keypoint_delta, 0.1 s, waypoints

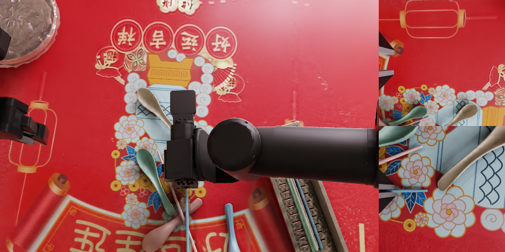R -7 835 145, 0 100 0, 100 0 3, 4. L -272 689 188, 25 97 -2, 96 -25 -7, 21. Camera 851, 0 96 29, 100 0 0

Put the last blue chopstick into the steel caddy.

R501474499504499502495499502 L500500499505499502496501502
